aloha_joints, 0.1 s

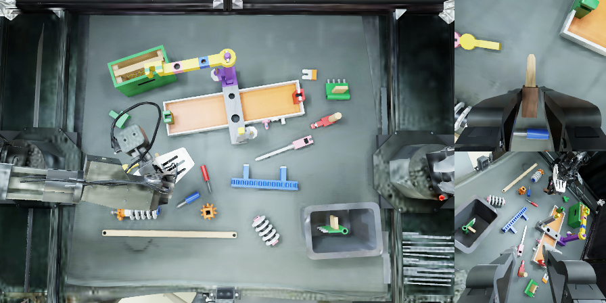R joints 11 -66 32 -7 78 146, -9 -304 340, -3 70 -71, 72 51 48, 32. L joints -7 8 23 11 68 -136, -3 144 65, 21 14 -97, 55 -84 0, 17. Camera -5 -7 717, 7 1 -100, 1 -100 0
[-0.121, 0.136, 0.405, 0.201, 1.186, -2.371, 0.27, 0.185, -1.148, 0.554, -0.115, 1.362, 2.547, 0.51]

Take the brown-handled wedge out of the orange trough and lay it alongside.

[-0.141, 0.145, 0.455, 0.212, 1.120, -2.373, 0.00, 0.160, -1.103, 0.549, -0.112, 1.350, 2.538, 0.50]
